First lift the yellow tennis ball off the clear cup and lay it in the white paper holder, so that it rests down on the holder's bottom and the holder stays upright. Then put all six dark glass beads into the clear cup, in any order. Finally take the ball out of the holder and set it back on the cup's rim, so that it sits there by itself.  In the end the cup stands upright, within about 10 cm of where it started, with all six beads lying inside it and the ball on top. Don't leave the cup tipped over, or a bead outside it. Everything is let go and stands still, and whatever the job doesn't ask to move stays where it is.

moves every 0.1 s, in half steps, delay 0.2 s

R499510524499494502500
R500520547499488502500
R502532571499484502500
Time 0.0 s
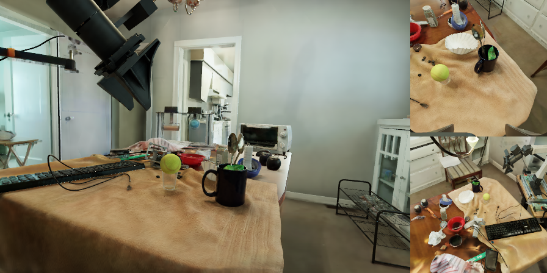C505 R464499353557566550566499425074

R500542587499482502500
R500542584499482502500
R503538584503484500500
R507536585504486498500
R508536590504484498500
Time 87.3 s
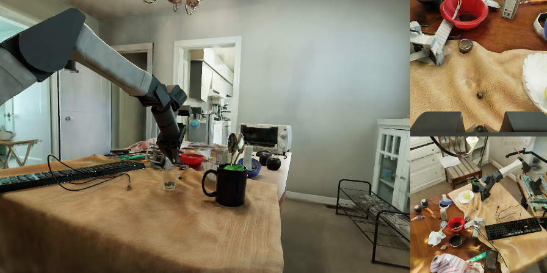C505 R471541419521575563595499470011

R502458467508508496490
R505458474508506496490
R509450484512506494490
R510446493513504492490
R508446496515502493490
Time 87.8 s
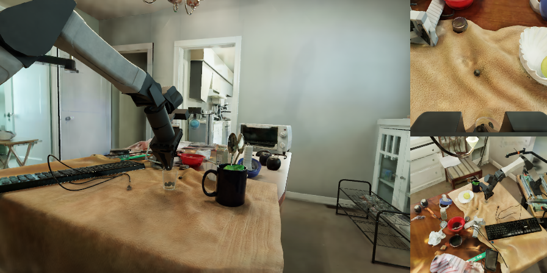C505 R469545411521580557594499466011

R508448499515502493490
R508450499515502493490
R510452500515502493490
R510448503515502493490
R511442508516502492490
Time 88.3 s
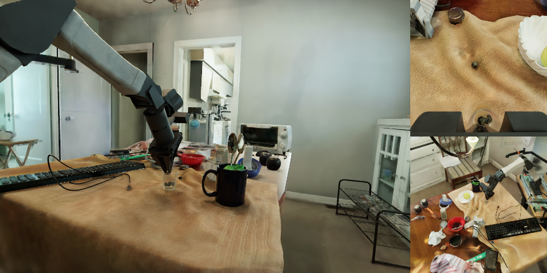C505 R469548408520581554594500465011

R512440511517502490490
R512440511517502490490
R509440512517500490490
R509440512519500491490
R512442514516500492490
R514452515515502493490
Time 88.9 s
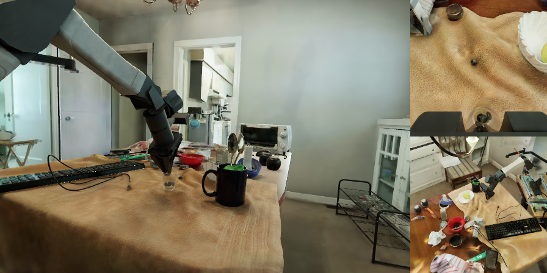C505 R469546407521581555594500465011

R509472514511500496490
R503490510
R498500506
R496502502
R496502499
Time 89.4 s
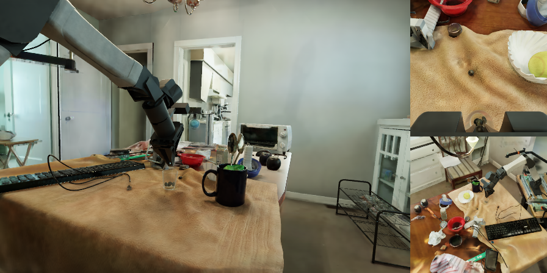C505 R471540409525576560593498464011

R497502500
R497504500
hold
hold
hold
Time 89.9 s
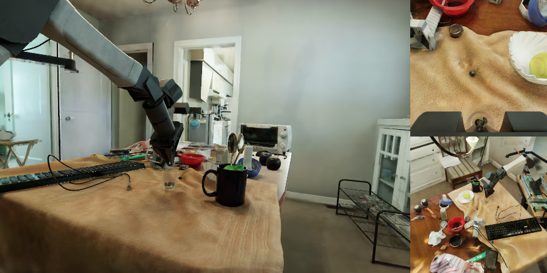C505 R471540409524576560593499464011

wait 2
R500512497496500502490
R500520497
R498526496495500504490
R498532496492500504490
R498534496492500504490
R498540496492500504490
R498546496491500506490
R498548496491500506490
R498544496491500506490
R498536496492500504490
R500528497495500504490
R500524497495500504490
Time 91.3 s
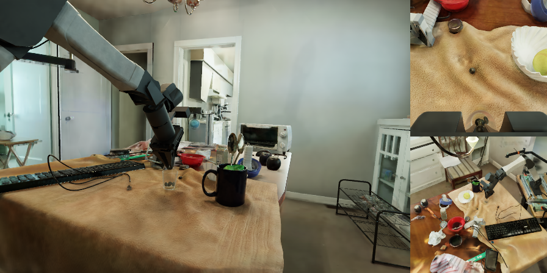C505 R470543409523578559593499464011

R500524497495500504490
R500524497495500504490
R500524497
R500518497
R500508497
hold
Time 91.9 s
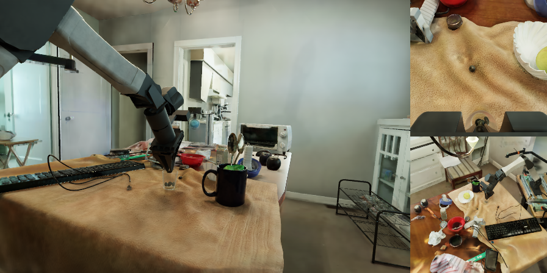C505 R470547409522579557593500464011

R503494500
R502494501
R501496498
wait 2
R500496500501500498514
R500494500501500498511
R500462500506500495511
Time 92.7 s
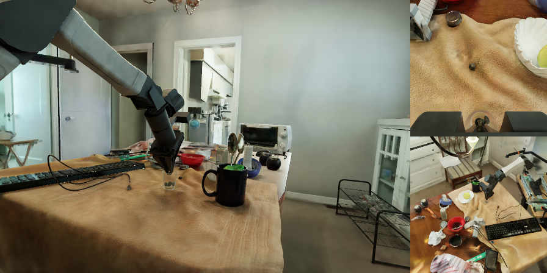C505 R470547409522579557593500464011

R500432500512500491500
R500408513514510488500
R502390524516522485500
R504412538512536484500
R504438548509546484500
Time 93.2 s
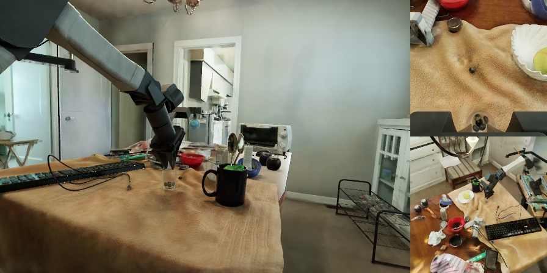C505 R471540409525577559592499461021

R496472549506550489500
R498506543502554491500
R505540534498558496500
R508556526495560496500
R509562532498556493500
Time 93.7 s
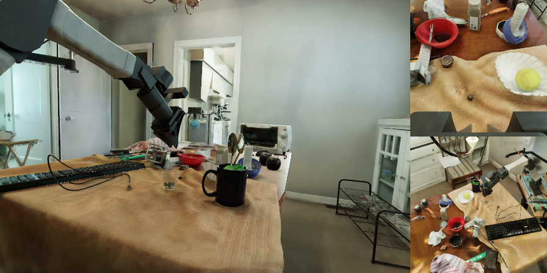C505 R472529421547568556579496439021

R508558540502554491500
R505558541502538491500
R502556531499524494500
R500554520495514496500
R504544515497508498500
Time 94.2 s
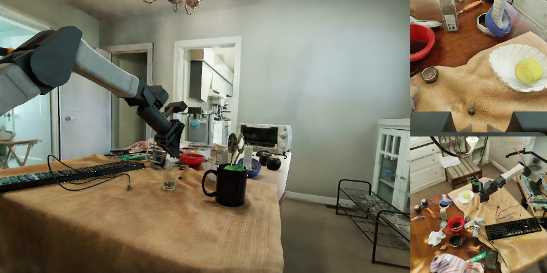C505 R474541430561567542561494421021

R499532514497506498500
R496530512
R494526511
R491530508
R491532508
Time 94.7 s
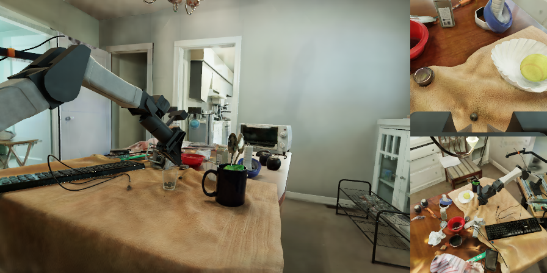C505 R475546432563567540558493419021

R492532511497500498500
R492532514
R492524514
R492516514
R492508514
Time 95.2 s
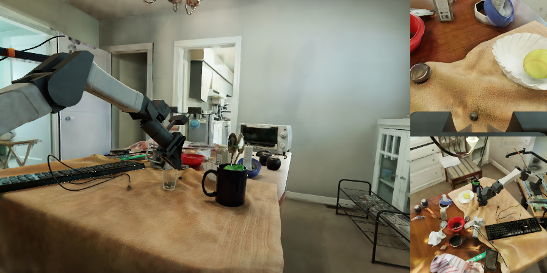C505 R475551432562569538558492419021

R492506514
R492506514
R492508511
R493508510
R497506508
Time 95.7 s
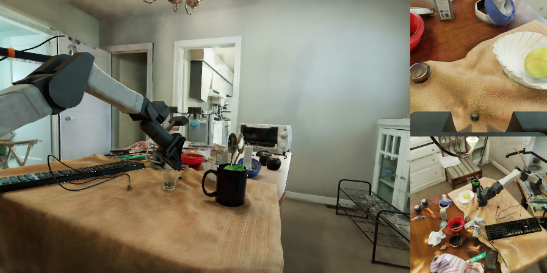C505 R475551433562568538558492419021

R502504501
R504504498
R505502496
R502502497
R502502497
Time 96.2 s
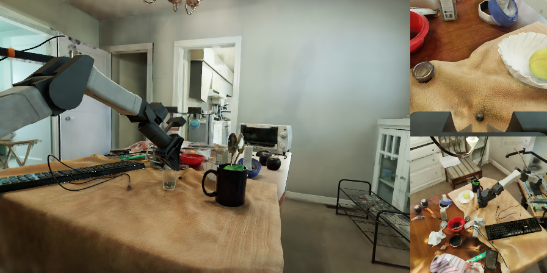C505 R474551434563567539559491419021

R502502497
R501502496
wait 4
R508512503
R515520506500502500500
R519526511
R519522511
R518510506
R515500503
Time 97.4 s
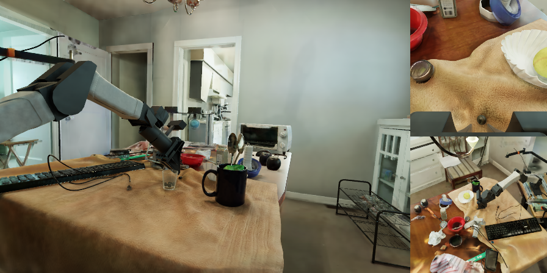C505 R475556435563567538558491419021

R512498504
R509502504
R508508506500500500500
R509510504
R508510503
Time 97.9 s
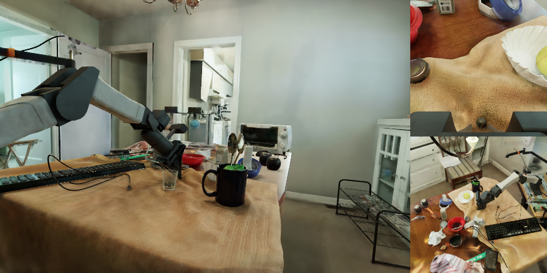C505 R476558435563567538558491419021

R506506499
R504506498
R504506498
R504506498
R504506498
R502506497
R502506494
R501504496
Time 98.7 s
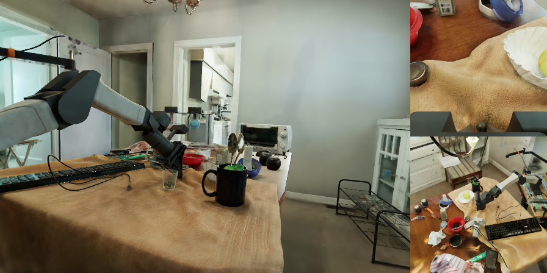C505 R476558436564567538558491419021

R501504496
R500504497
R497502498
R497502498
R497502498
R497502498
R497502498
R497502498
hold
hold
R497502498
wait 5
R500502497500500500485
R500502497500500500485
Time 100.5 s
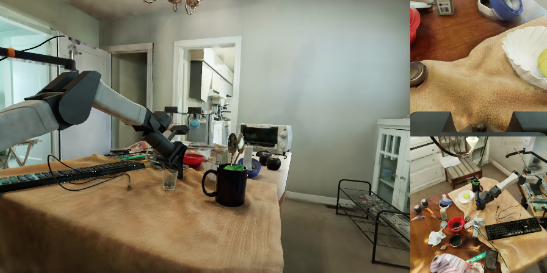C505 R477559436564567538558491419021

R500502497498502499494
R501500496498502499495
R501500496498502499495
R503456502505502496490
R506412509513502492490
R505370504518496493490
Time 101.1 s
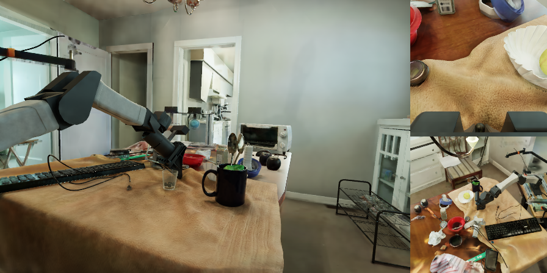C505 R476559436563567538558492419013

R504330501525492493490
R509338512528492493490
R515360523530494490490
R510380500524484498490
R498394469517472507490
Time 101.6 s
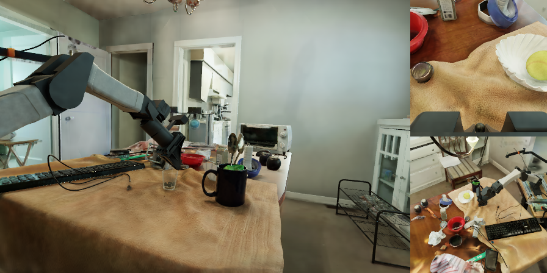C505 R476545433562567541560494420013

R493406445512470511490
R496398445516474509490
R494402454518476506490
R493418485519482501490
R492442494516488499490
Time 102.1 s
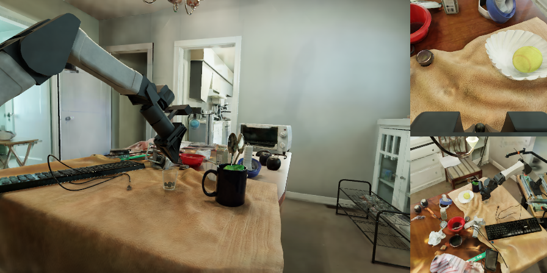C505 R473539417548575545570498428013

R495460496511494498490
R495470486510496497490
R502460491511498496490
R508448499515500493490
R517440510519502491490
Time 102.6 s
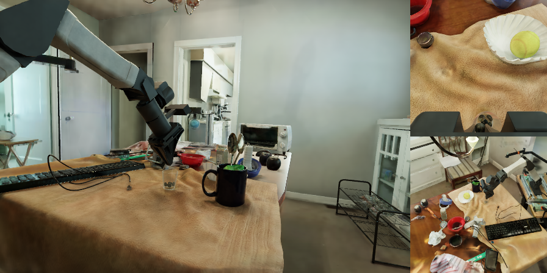C505 R469542409541581542573499432013

R518442516519502491490
R517450517517500490490
R515454516516500492490
R515458516516500492490
R517454517516500492490
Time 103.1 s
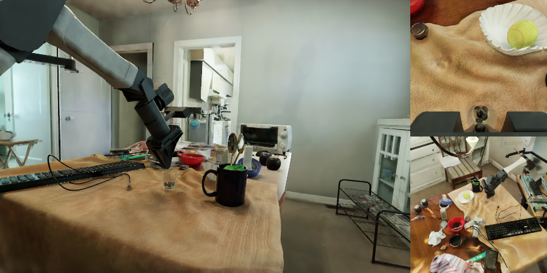C505 R469544406540582540572498431013

R519450521517502490490
R518446526518500489490
R518444526518500489490
R518446526520500490490
R517444527520500490490
R517444527520500490490
R519446529518500489490
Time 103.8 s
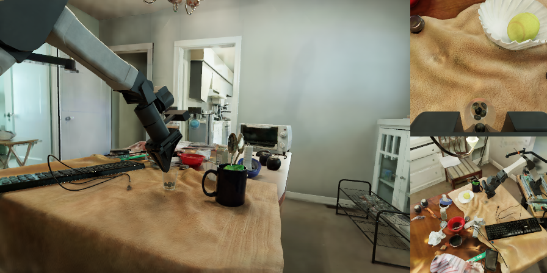C505 R468545405540583540572498431013

R517454525517500490490
R513472520512500494490
R507488510505500496490
R504498505
hold
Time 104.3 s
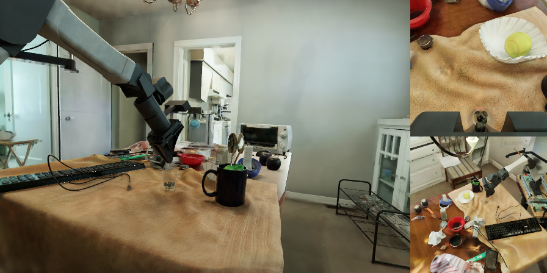C505 R470538408543577546572501431013

hold
hold
R497508498
R498510496
R495510496
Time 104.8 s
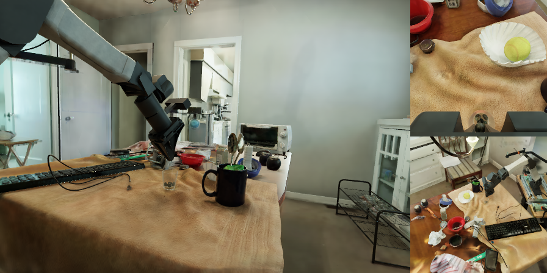C505 R471537409544576547572501431013

R498524496495500504490
R498534496494500505490
R498542496491500506490
R499548494490500507490
R499548494490500507490
R499546492491500506490
R500542493491500506490
R500540493492502504490
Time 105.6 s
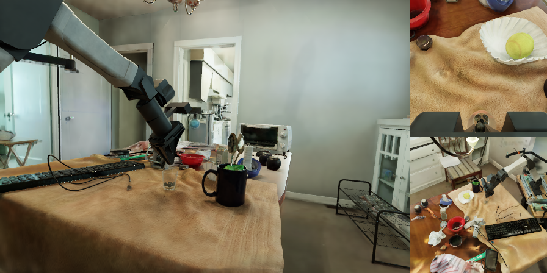C505 R471541409543578545572500431013

R500542493491502506490
R500536493492502504490
R500530493494502505490
R499524494495500504490
R499522494
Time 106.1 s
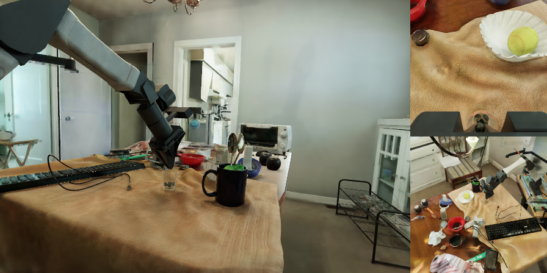C505 R471543409542579544573500431013

R499522494
R500522493
R500522493
R501516496
R500508497
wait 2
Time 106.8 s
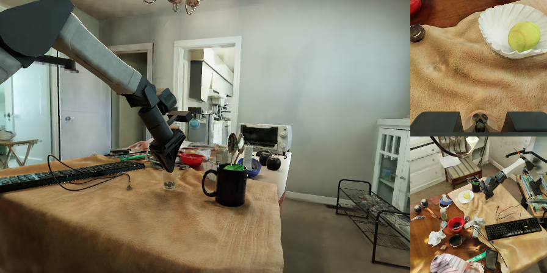C505 R471546408541581542572499431013

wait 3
R500496500501500498514
R500494500503500500510
R500460500508500496509
R500426500513500492495
R520398503515506479500
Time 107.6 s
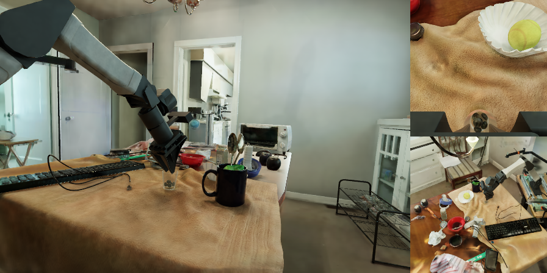C505 R471546408541581542572499431018

R542372504521510465500
R568376505516518455500
R586392509514524448500
R600414509511528448500
R604434507507530453500
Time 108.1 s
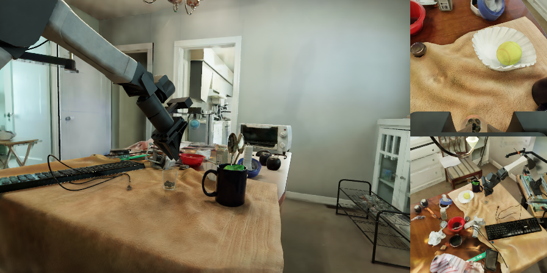C505 R478533409555571544568492427022

R595452506506528462500
R592478503506526472500
R581496498503520482500
R571500498504516488500
R560496502507514490500
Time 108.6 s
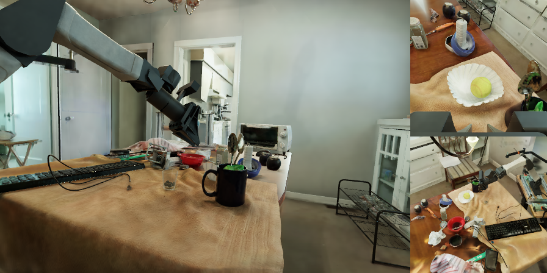C505 R494524411574557537555482418022

R545492503506510492500
R534492508506508492500
R528498509505506494500
R526502505505506494500
R528506503504506495500
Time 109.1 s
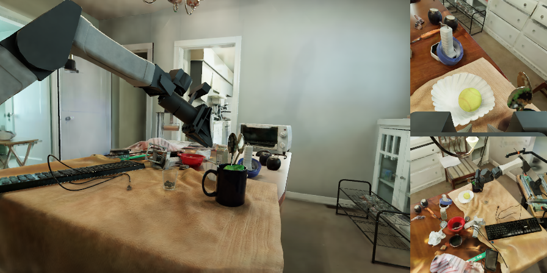C505 R502524412577554535550483415022

R529506501504506495500
R530504503504506495500
R523502502504506495500
R518498503504504495500
R512498501502504497500
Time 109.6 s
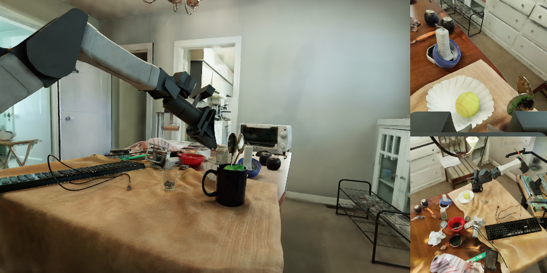C505 R506526412578553534549483414022

R510498503504504495500
R509498502
R507500500
R507502500
R506506499
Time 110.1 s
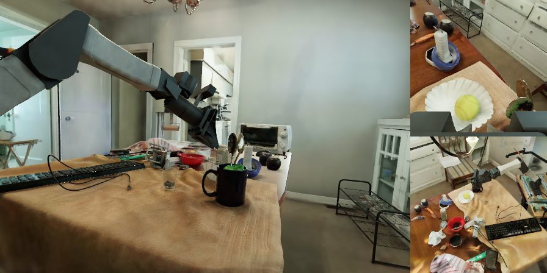C505 R507525412579551534548483414022

R501508498
R500508497
R500508497
R498508496
R498508496
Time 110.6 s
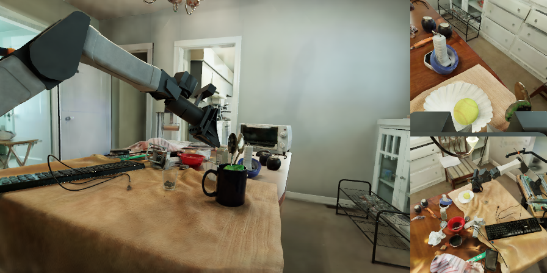C505 R508525413580550534547484413022

R497506498
hold
hold
hold
R510504513
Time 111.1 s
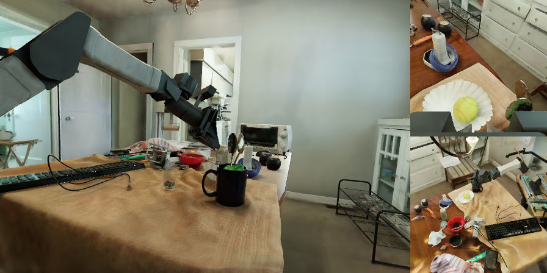C505 R508526412580550533547483413022

R521510525504500498500
R531520538505500496523
R536528542506500495523
R535532543506500495525
R534534542508500496509
R525534533505500496507
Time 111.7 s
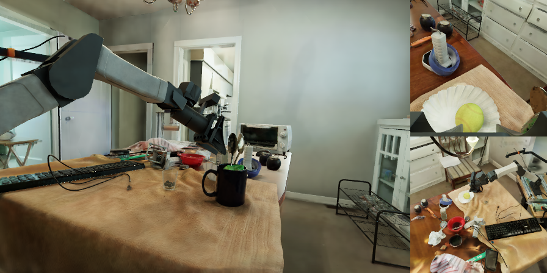C505 R513533418580549534546484413050

R519530524
R513524517
R510504513
R509496512504500498510
R509492512505500496510
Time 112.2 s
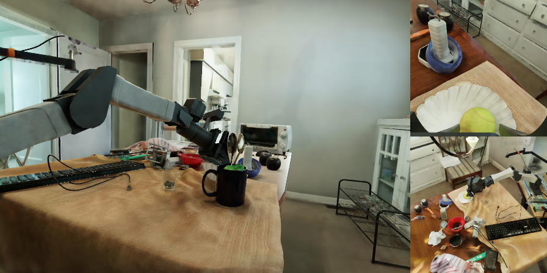C505 R516544422580550533546483413057

R507494510504500498506
R504504505
R505506506
R504508505500500500507
R504510505500500500507
